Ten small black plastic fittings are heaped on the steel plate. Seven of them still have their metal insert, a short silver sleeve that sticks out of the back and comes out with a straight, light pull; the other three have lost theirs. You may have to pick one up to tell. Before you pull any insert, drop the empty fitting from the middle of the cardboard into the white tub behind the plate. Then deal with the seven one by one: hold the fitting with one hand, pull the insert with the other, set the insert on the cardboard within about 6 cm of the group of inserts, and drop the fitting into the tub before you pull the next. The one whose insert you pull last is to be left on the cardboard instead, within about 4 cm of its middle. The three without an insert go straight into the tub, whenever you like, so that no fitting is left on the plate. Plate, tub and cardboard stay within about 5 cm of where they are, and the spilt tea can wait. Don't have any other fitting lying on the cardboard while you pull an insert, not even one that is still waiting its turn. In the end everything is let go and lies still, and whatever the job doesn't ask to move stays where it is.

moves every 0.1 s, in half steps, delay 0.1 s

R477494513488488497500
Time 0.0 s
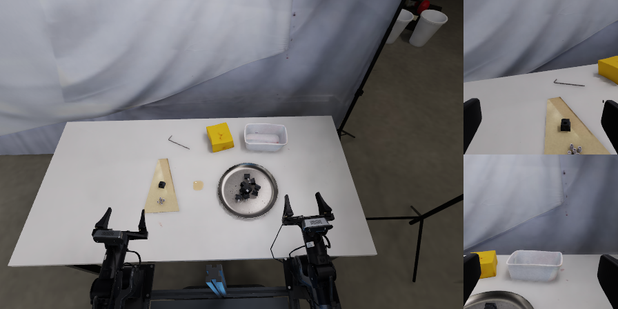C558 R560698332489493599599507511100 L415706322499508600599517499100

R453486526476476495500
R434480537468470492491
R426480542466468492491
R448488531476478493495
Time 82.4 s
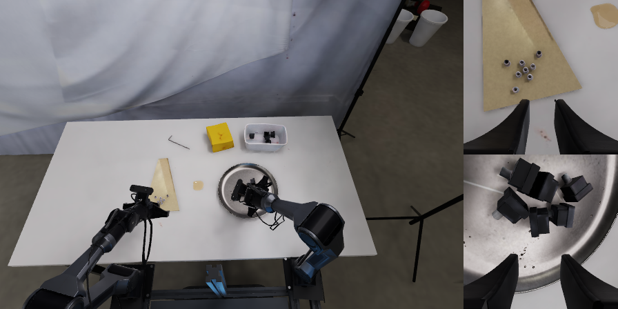C558 R530746351519590539541456580036 L429734337510585552598500481020

R498504496
R500504496
R500504496
R500504496
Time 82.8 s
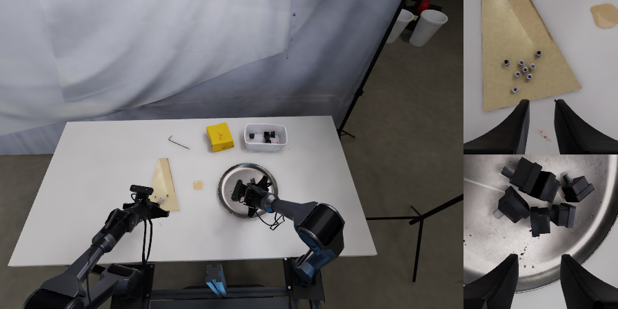C558 R530746351519590539539456581036 L429734337510585552598500481020

hold
hold
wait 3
R504500506498492496500
R509502511496484492500
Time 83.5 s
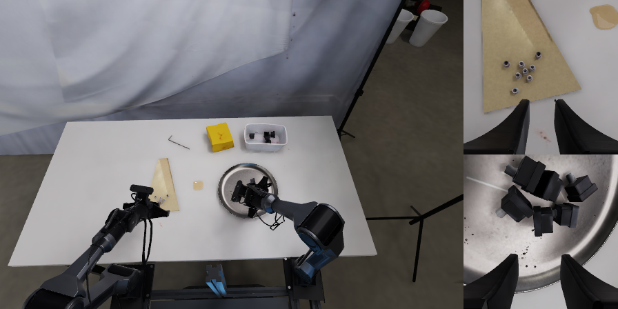C558 R530746351519590539538457581036 L429734337510585552598500480020

R511522519498484492500
R515542525498492494500
R517556527
R519560527
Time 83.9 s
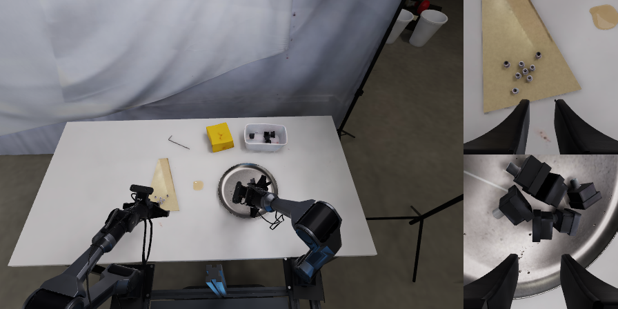C558 R531750353519590540530456585036 L429734337510585552598500480020

R515548523
R513536517
R509520511
R508512506
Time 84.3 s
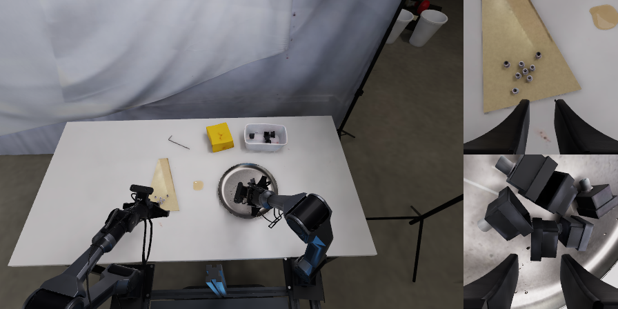C558 R532757356519590540529456585036 L429734337510585552598500480020

R500506506
R492504508
R483502511
R475502513
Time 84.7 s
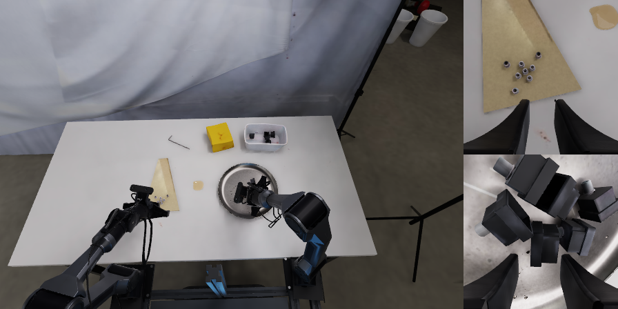C558 R532758357519590540529456585036 L429734337510585552598500480020

R475502513500504502500
R477500511
R488500507
R496502504
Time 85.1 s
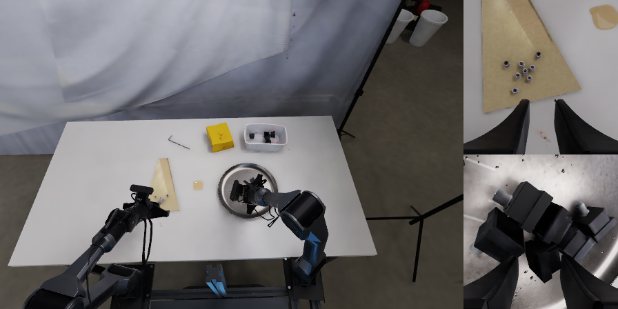C558 R527758359517590540530457585036 L429734337510585552598500480020

hold
R504502500
R504502500
R504502500
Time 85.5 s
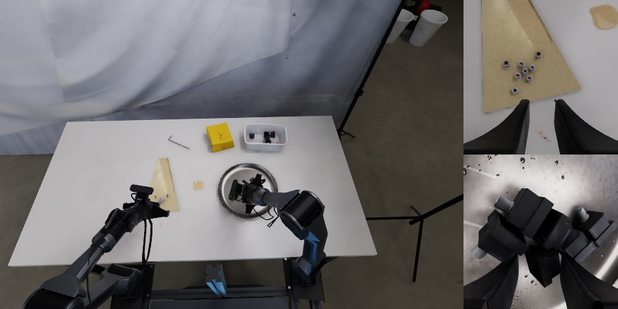C558 R527758359517590540531457585036 L429734337510585552598500480020

hold
hold
R502500500500502498464
R502500500500500500464
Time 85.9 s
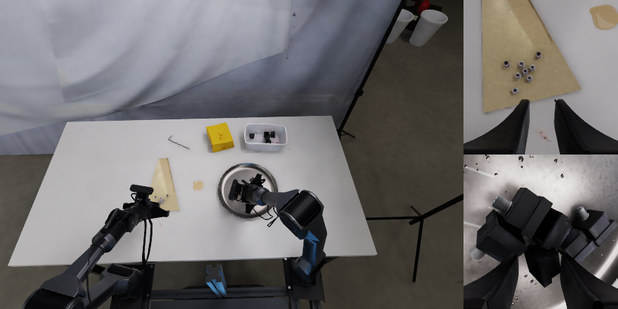C558 R527757359518590540531456584029 L429734337510585552598500480020

R502504496498500500479
R502506496498500500484
R501476490498500500484
R499444484498500500484
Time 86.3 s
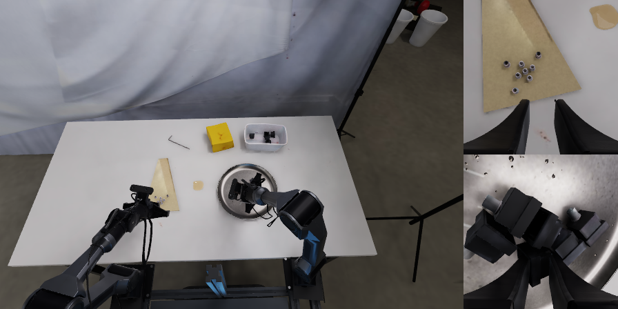C558 R527757360518590540531456584017 L429734337510585552598500480020

R514424459
R525412439
R523438453
R515468473
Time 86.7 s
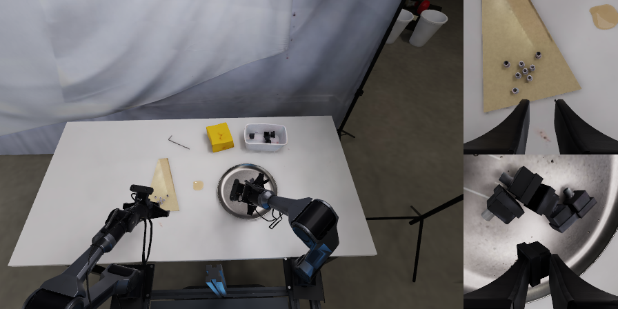C558 R529747353518590539531457585017 L429734337510585552598500480020

R506486492
R502490498
R502492500
R502492500
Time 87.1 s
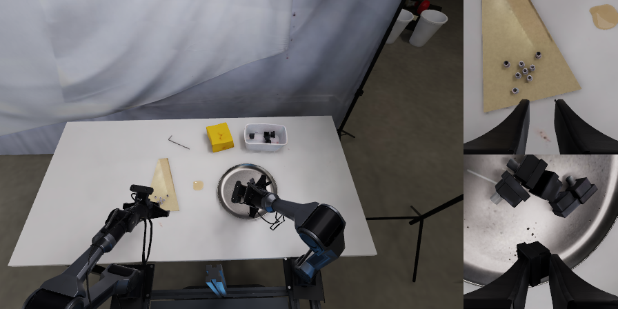C558 R530745351519590539532457585017 L429734337510585552598500480020

R502494500
R502496500
hold
hold
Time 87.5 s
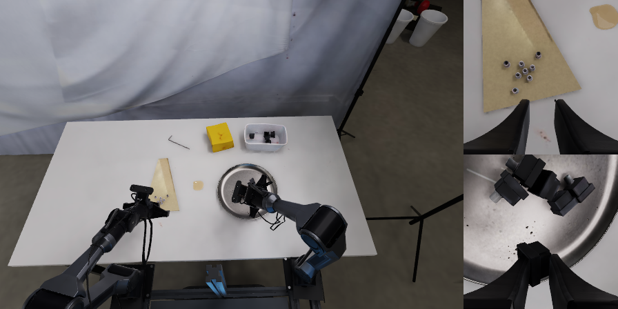C558 R530744351518590539532457584017 L429734337510585552598500480020

hold
R503496524502514508490
R504494544503528516490
R503490562503536522490
R500492568503540524490
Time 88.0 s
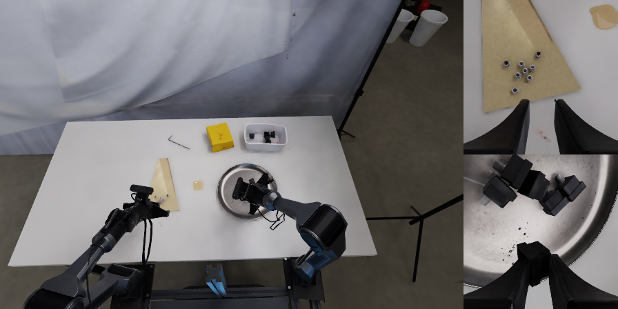C558 R531743354518590538539457582017 L429734337510585552598500480020

R500494568505540524490
R500496566505540524490
R500494568507538526490
R498494572506538528490
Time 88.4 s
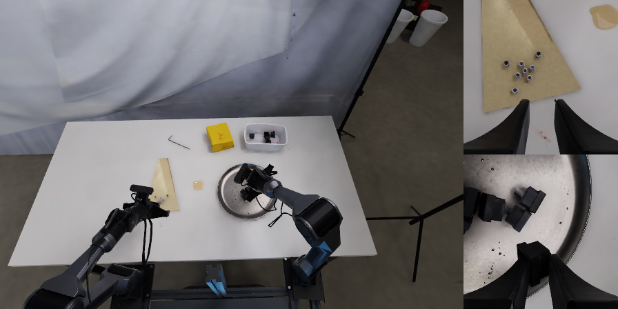C558 R532742363516592536559462571016 L429734337510585552598500480020

R498492578508538530490
R498492584508540530490
R499490590510542533490
R499488596512542535490
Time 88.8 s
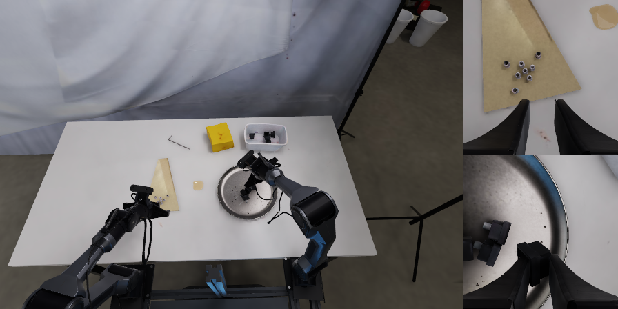C558 R533741374512593536577469556016 L429734337510585552598500480020

R501488600512542535490
R501488602514542537490
R500490576511530527490
R500490576513530527490
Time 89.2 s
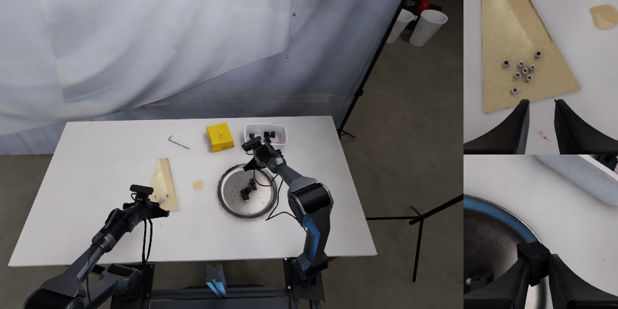C558 R533740388505592538591480536016 L429734337510585552598500480020

R502488584512530529490
R500490574513526525490
R504488580513528527490
R503486586514530531490
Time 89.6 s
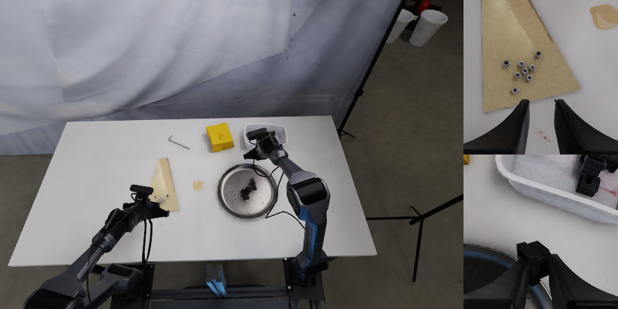C558 R534739398500591542597490522016 L429734337510585552598500480020

R504486578513526527490
R506484582514526529490
R505484590516528529490
R506486582515524527490
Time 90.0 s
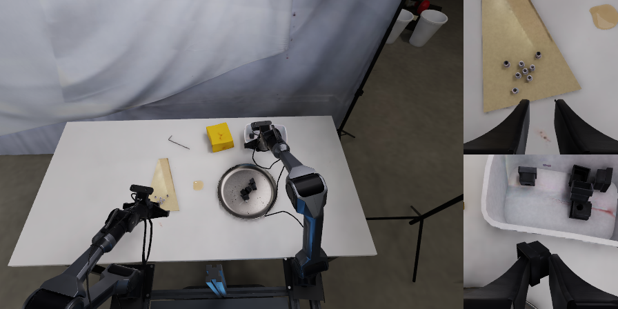C558 R534738409494589546600502509016 L429734337510585552598500480020

R502494584515522523490
R500500580513518519490
R500504576511516519490
R503502560509512515490
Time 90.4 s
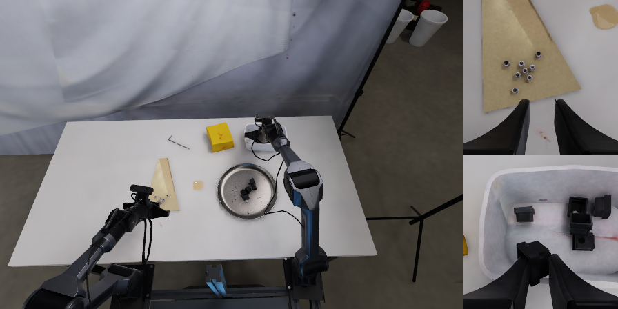C558 R534739421490586551599512499016 L429734337510585552598500480020

R503504550507508510490
R502506542508506506490
R500508538506504504490
R500508532504504504490
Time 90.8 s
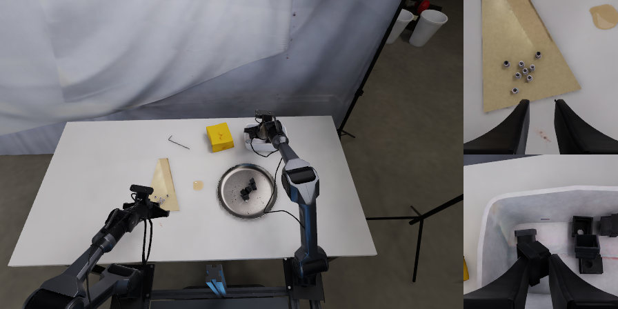C558 R533741427489584553599516496016 L429734337510585552598500480020

R500504530504504504490
R503504526504504504490
R503504524504504504490
R503504524504504504490
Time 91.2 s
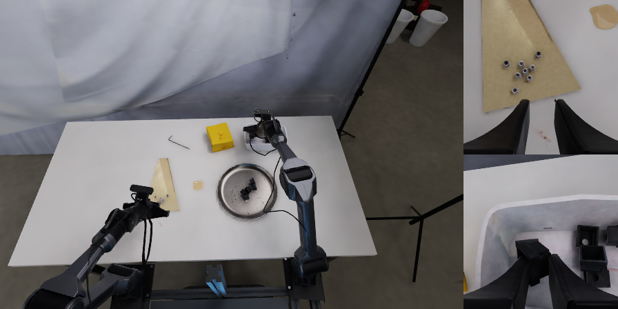C558 R532742430488584554599516496016 L429734337510585552598500480020

R505502520
R505498516
R507496512
R507496510502504502532
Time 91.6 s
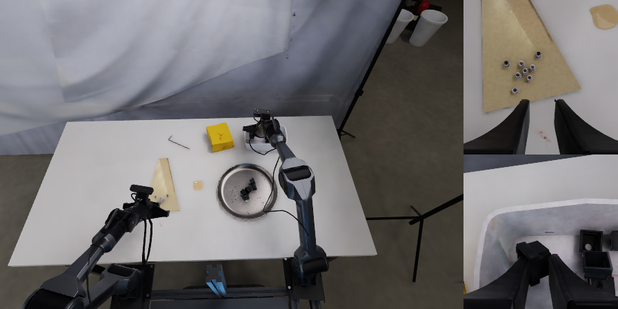C558 R532744432488583554599517496016 L429734337510585552598500480020

R507496510502504502532
R507496510502504502525
R506498508502504502506
R506498504
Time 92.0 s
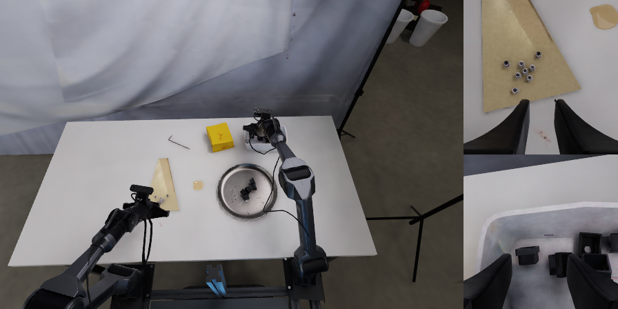C558 R532743433488583554598517495047 L429734337510585552598500480020

hold
hold
hold
hold
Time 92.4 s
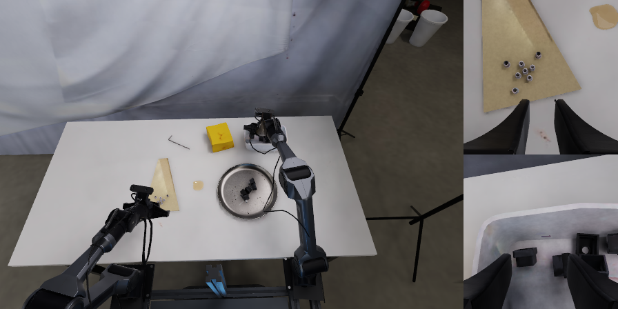C558 R533743433488583554598518494047 L429734337510585552598500480020

R501484476498502502500
R503470448496504504500
R504458430494506504500
R494468424489512509500
R482484419483520513500
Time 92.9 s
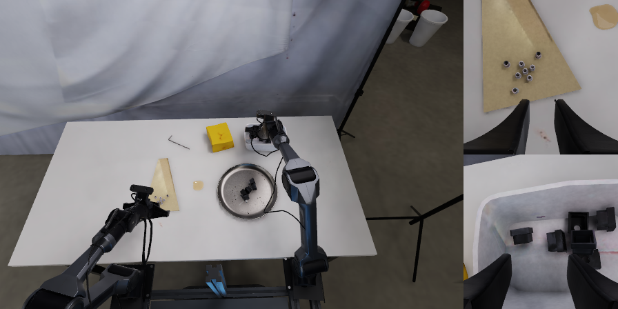C558 R535740425489585551598519490047 L429734337510585552598500480020

R481500437483518511500
R474510428479520511500
R472514418475522513500
R480512431479518509500
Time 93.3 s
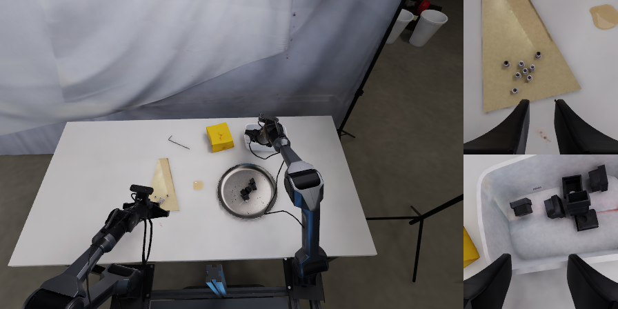C558 R533739415489589545594524476047 L429734337510585552598500480020

R478512429477520509500
R476514421476524509500
R480510431478520507500
R478512427478520507500
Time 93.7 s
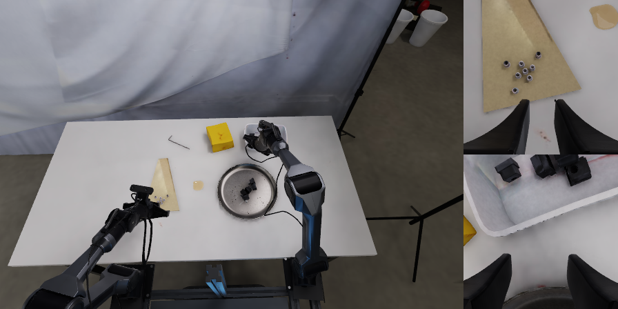C558 R530741404490593536589525461047 L429734337510585552598500480020

R478512423476522505500
R479514415476524505500
R477516413474524505500
R478514419476522503500
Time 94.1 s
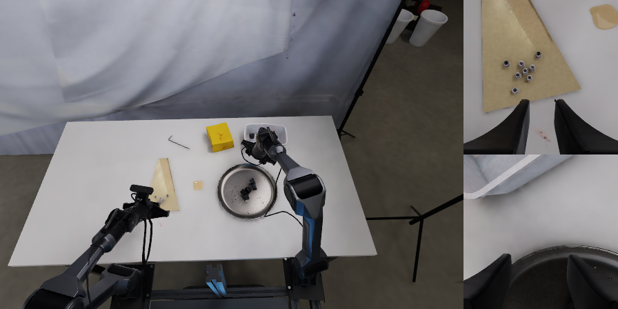C558 R527742394491596527582522447047 L429734337510585552598500480020

R480514423478522501500
R482512427480520499500
R484512431480518499500
R487510437482516499500
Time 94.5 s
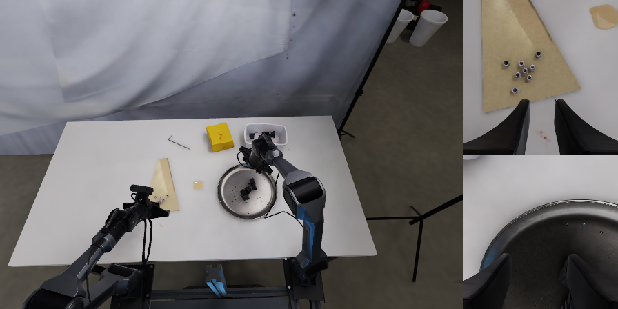C558 R524744384493598518574518435047 L429734337510585552598500480020

R489510439482514497500
R489508443484512497500
R489508445484512497500
R489508447486510497500
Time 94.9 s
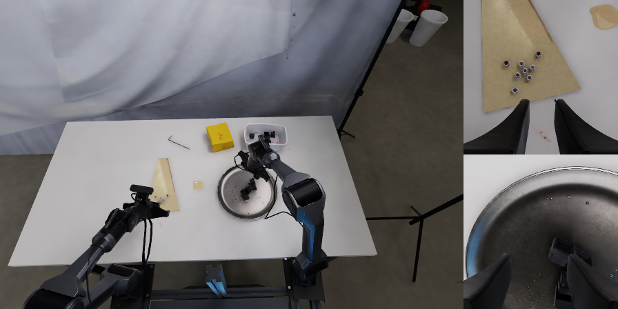C558 R523745377494599512568513428047 L429734337510585552598500480020

R491508449486510495500
R493508452488508495500
R494506456488508495500
R496504466490504495500
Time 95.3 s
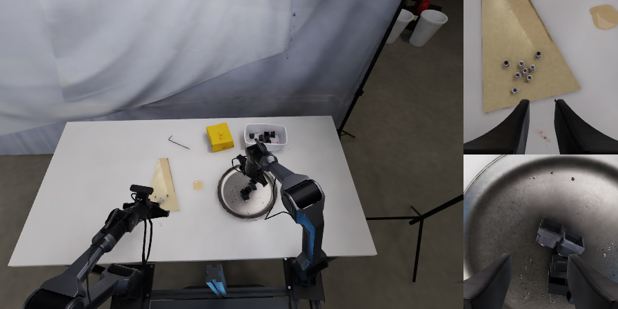C558 R521746371496600508564509423047 L429734337510585552598500480020

R498504468490504495500
R498504468492502498500
R498504470492502498500
R498504468492502496500
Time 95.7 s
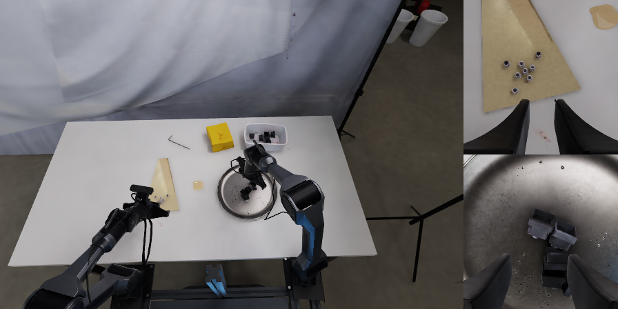C558 R520746369497600505562506421047 L429734337510585552598500480020

R496504468492504496500
R498504470492502496500
R499504474492500498500
R501502480494500498500
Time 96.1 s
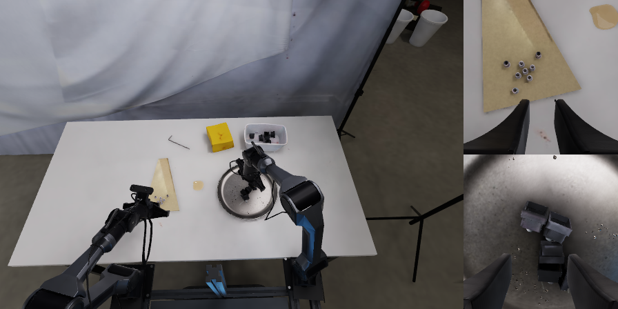C558 R519747366498600504560504420047 L429734337510585552598500480020

R503502482494498498500
R503502482
R503502482494498498500
R501502486
R499500490
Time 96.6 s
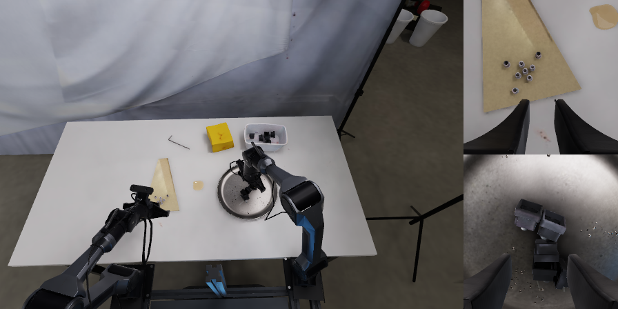C558 R520747365498600502560502420047 L429734337510585552598500480020

R500500496
hold
hold
hold
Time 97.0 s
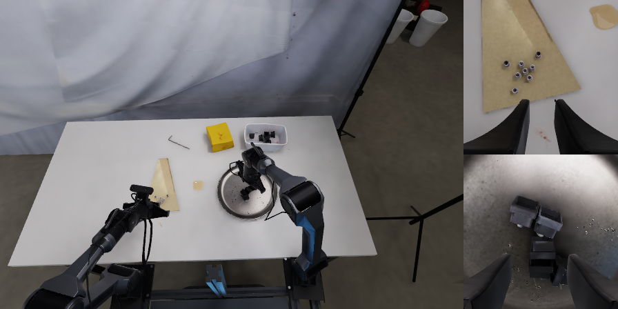C558 R520747364499600501560502420047 L429734337510585552598500480020

R496504494
R495508486
R495528488
R494546498
R494554506
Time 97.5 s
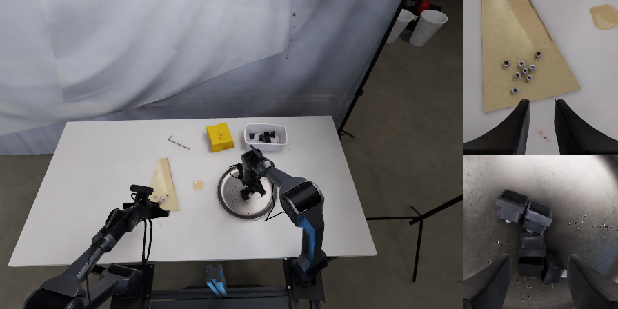C558 R520749361500600499561499421047 L429734337510585552598500480020

R493558510
R494548508
R494538508
R494524508
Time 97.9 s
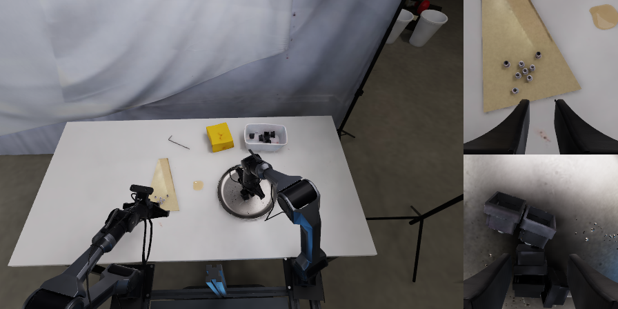C558 R520756361500600499561500420047 L429734337510585552598500480020

R496516508
R496510506
R496508506
R496508506
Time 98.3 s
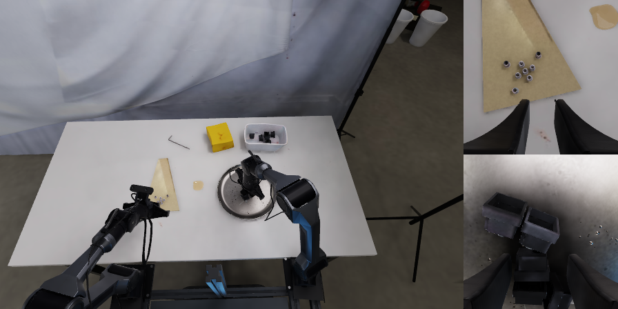C558 R520758361499600500561500420047 L429734337510585552598500480020

R496508506
R496506504
R498504504
R498502502500500500460
R500502500500500500460
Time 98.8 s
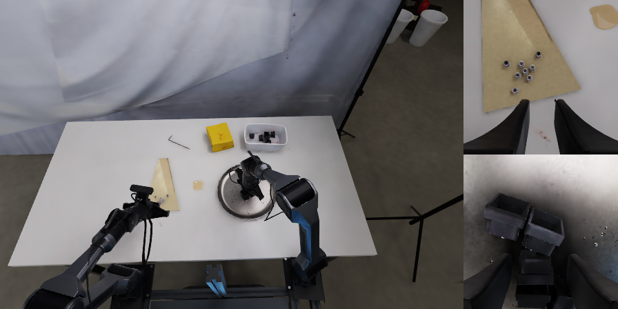C558 R519759362499600500560501420040 L429734337510585552598500480020

R500500500500500500467
R500498500500500500475
R500472500500500500475
R500444500500500500475
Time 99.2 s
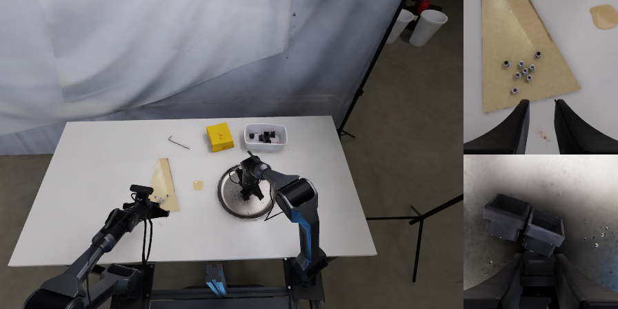C558 R519759362499600500560501420026 L429734337510585552598500480020

R500412500
R502392498
R502420496
R502454496
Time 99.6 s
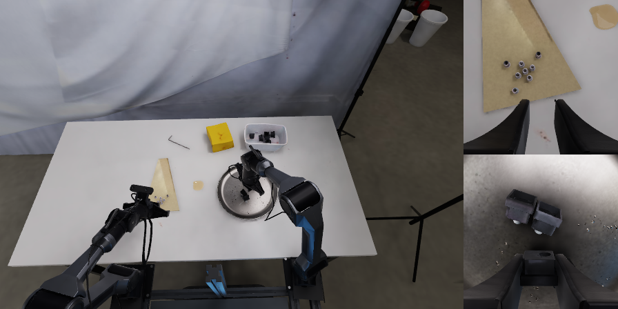C558 R519747363498600501560502420026 L429734337510585552598500480020

R502482496
R502490496
R502490498
R502490498
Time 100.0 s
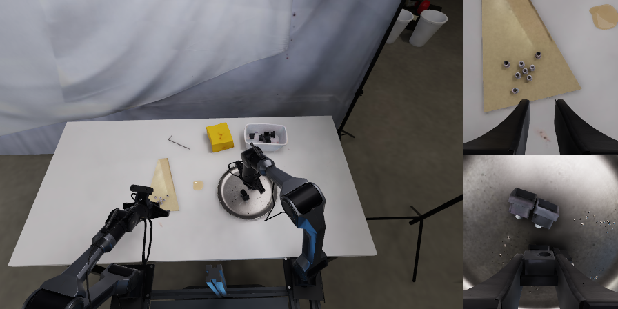C558 R519745362499600501560501420026 L429734337510585552598500480020

R502490498
R500492500
R500496500
hold
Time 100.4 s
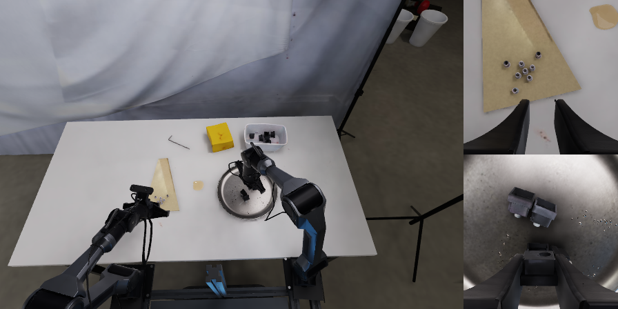C558 R519744362499600501560501420026 L429734337510585552598500480020

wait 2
R509498519504504502490
R516496537508510504490
R521492551512514507490
R525494559514516507490
R525496561514516507490
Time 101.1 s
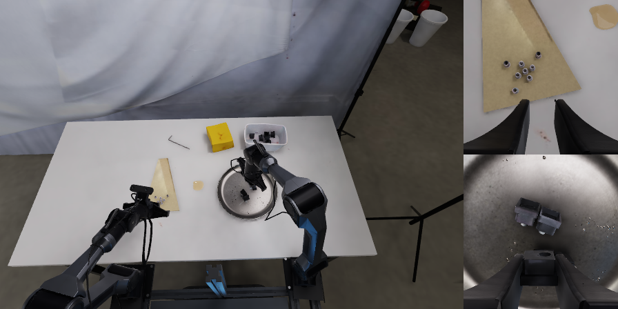C558 R521742366497600503557504418026 L429734337510585552598500480020

R525498563514516507490
R527500564514516505490
R527500566514518505490
R528500570516518507490
